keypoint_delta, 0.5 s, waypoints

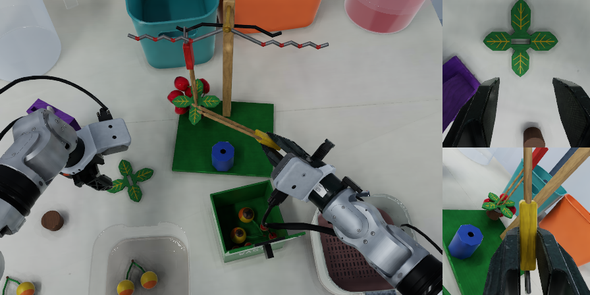R 73 526 279, -64 12 76, 56 -60 57, 12. L -199 610 261, 21 97 9, 41 -1 -91, 46. Camera 682, 0 89 45, 100 0 0

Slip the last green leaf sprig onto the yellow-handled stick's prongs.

R498501498506491505492505492 L500499500499500504503500496
